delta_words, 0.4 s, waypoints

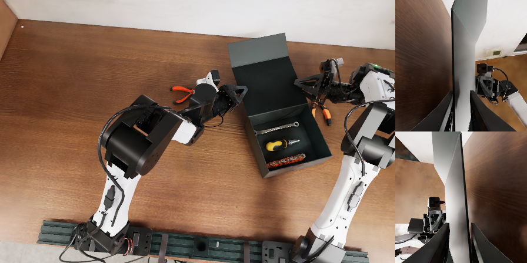R 330 711 468, -91 22 35, 27 96 8, 24. L 149 709 442, 78 20 59, 27 -96 -3, 20. Camera 803, 1 92 39, 100 -1 0

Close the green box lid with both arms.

R down 4 away 1 tipaway 0 L tipaway 0 close 1
